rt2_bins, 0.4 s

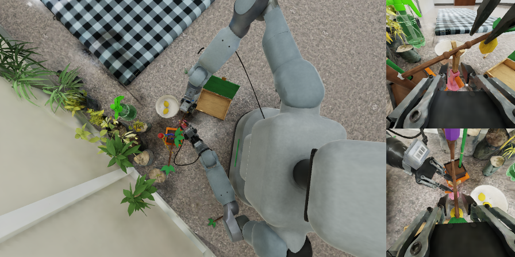R 366 -177 184, 18 55 -82, 95 -31 0, 34. L 382 -133 122, 64 -63 -43, -70 -72 1, 30. Camera 286 -44 1251, 2 -6 -100, -99 -15 -1

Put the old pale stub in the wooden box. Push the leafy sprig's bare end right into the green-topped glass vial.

0 123 116 145 128 128 128 167 114 144 138 128 128 128 178
